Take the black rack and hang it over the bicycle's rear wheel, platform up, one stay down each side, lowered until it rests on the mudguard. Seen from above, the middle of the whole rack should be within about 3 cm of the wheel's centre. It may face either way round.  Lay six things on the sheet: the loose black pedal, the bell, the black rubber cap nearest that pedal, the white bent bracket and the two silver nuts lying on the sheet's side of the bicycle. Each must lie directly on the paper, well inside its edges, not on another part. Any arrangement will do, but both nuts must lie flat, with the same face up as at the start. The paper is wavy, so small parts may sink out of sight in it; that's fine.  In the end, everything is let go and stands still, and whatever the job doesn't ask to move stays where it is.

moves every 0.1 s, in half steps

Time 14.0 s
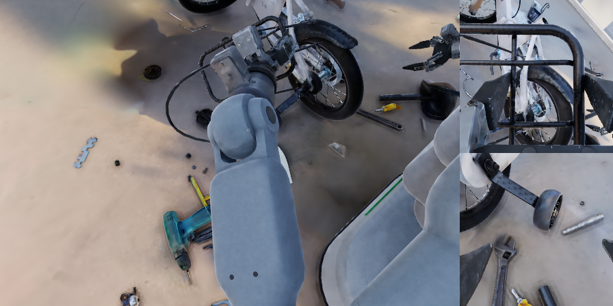C563 R643689433432566533545501589102e722599335 L521615381526533591582442497067e508601222

L531460516501532520490e438458538
L531462516500532521490
L534460519503532518490
L534458522504532517490e456492563
L536460523503532518490e452484567
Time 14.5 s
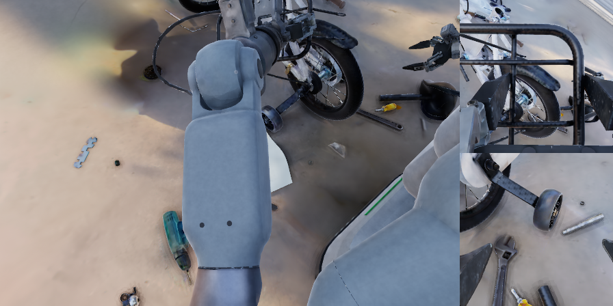C563 R643689433432566533545501589102e722599335 L533605385548538579585457469067e496596235

L536462523501532520490
L540462527503530518490
L540464527504530520490
L539470526503530518490
L536474526501528517490e459430575
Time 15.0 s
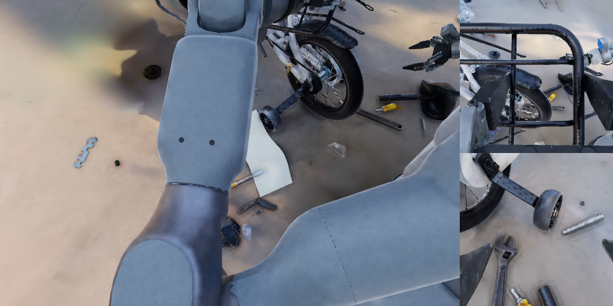C563 R643689433432566533545501589102e722599335 L546596390563545563577472443067e484584255

L533478529501526517490e466432576
L535478530501524517490
L536484531500522516490
L539492531498522517490
L536502534498520517490
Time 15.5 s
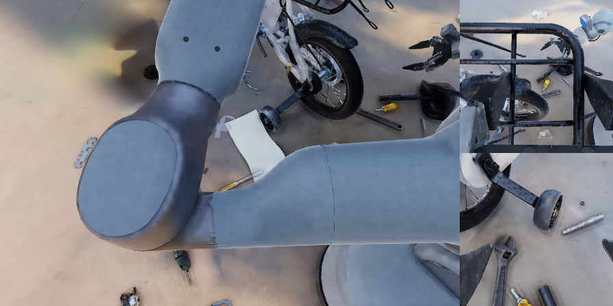C563 R643689433432566533545501589102e722599335 L559592396569555547565483426067e478570276

L538508536497518516490
L535516536494514516490e503436576
L534520534494510516490e508434573
L528528535494506516490
L528532535493504515490
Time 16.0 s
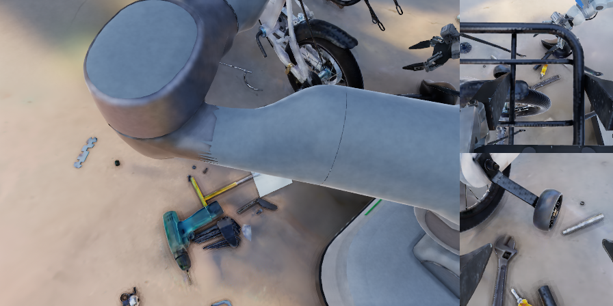C563 R643689433432566533545501589102e722599335 L571598402566567535557487419067e480557295

L530542536493502515490e522446567
L528548538491500516490
L527552536490500518490
L516534527494498510490e526454546
L509532526495498509490
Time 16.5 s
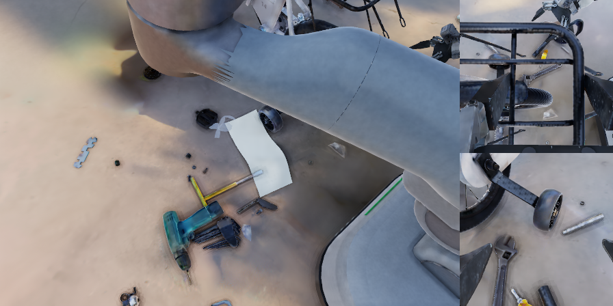C563 R643689433432566533545501589102e722599335 L580608408558576527556487418067e487546311

L508542531495496512490
L515550529494496510490
L514550523492498509490e533472544
L507556522495496509490e531470540
L500554524496496510490
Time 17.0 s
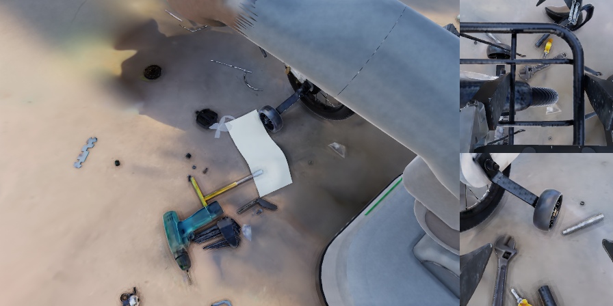C563 R643689433432566533545501589102e722599335 L585621413552582523557487419067e494541322

L496564517496498507490
L498570517498498506490
L497572513498496506490e523498531
L498550511e526478525
L490542512498498506490
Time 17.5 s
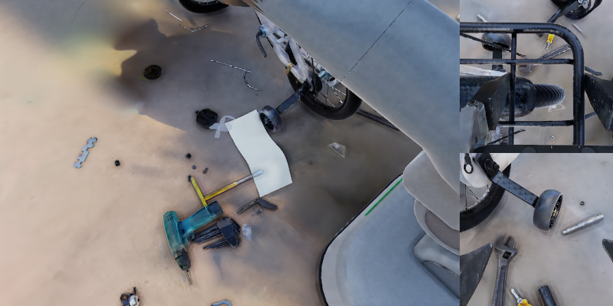C563 R643689433432566533545501589102e722599335 L587636414548585520557487419067e499541329

L487538515498496506490
L492536512
L492532509e512496513
L491526511e515488513
L488520511500498506490
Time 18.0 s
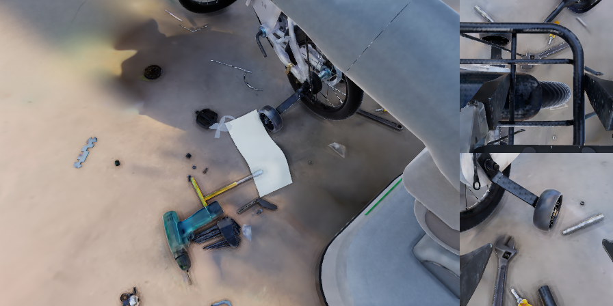C563 R643689433432566533545501589102e722599335 L587643414547586519558486420067e502541333

L488516514
L492514512
L491516511
L494518510
L494512510e509496508
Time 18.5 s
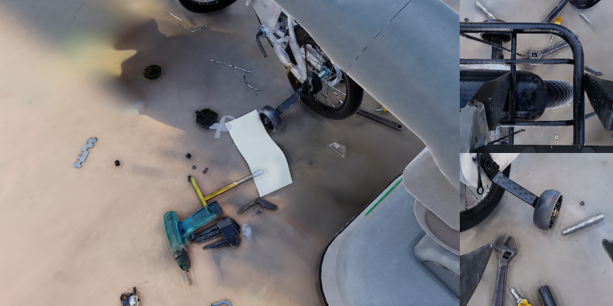C563 R643689433432566533545501589102e722599335 L587647415546587519558487420067e504542334

L491506511e508492507
L489504509
L491502508
L491502508
L491502508
L493502508
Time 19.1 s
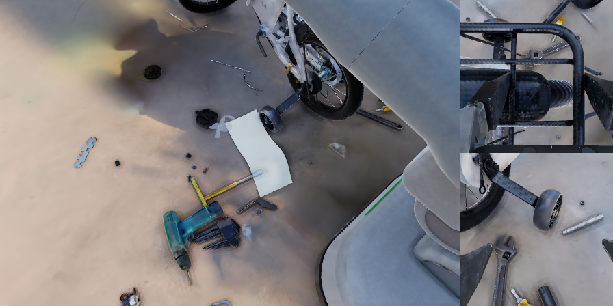C563 R643689433432566533545501589102e722599335 L587647415545587519559487420067e504541335

L496500505
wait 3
L499502502
L500506500
L500508500
L500508500
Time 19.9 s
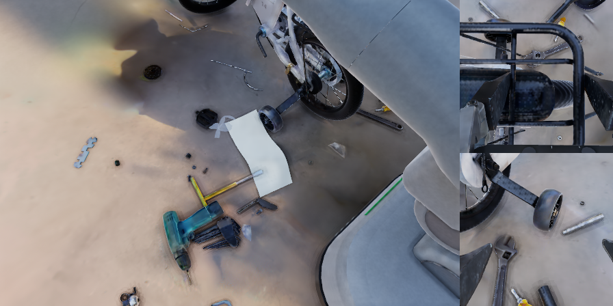C563 R643689433432566533545501589102e722599335 L586648416545587520559488420067e504542335

L501510498
L501512498
L500500500
L500500500
hold
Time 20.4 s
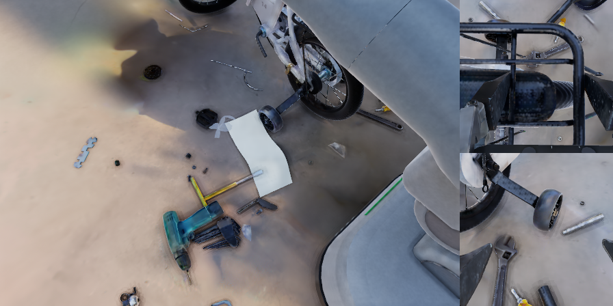C563 R643689433432566533545501589102e722599335 L586648416546587520559488420067e505542335

hold
hold
hold
L501502498501500498523
L501502498501500498523
L500502497500500500520
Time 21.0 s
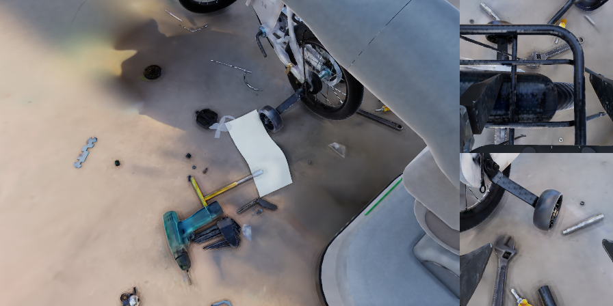C563 R643689433432566533545501589102e722599335 L586648417546586521559488420085e504542335

L500502497500500500507
hold
hold
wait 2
L490482496
L479462490
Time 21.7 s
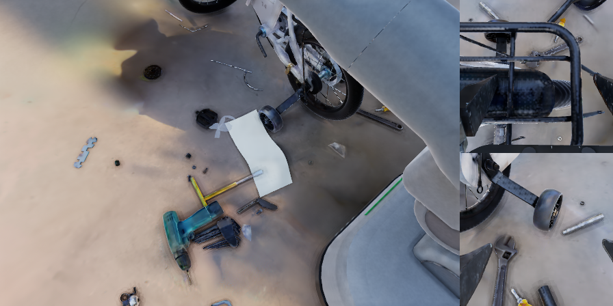C563 R643689433432566533545501589102e722599335 L585646416546586521559488420089e503541333

L467440490
L462430486
L459426486500500500513
L461428484500500500513
L478456492500500500509
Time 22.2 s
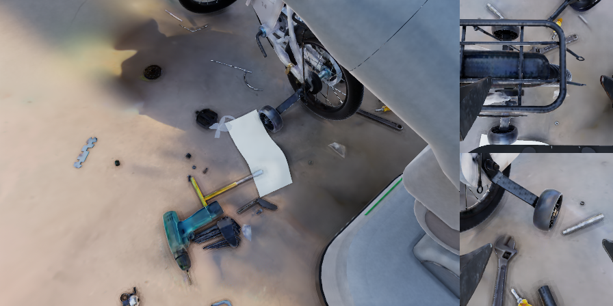C563 R643689433432566533545501589102e722599335 L575630412546586521559488420100e499531324

L494486498
L503500497
Le506490502
hold
hold
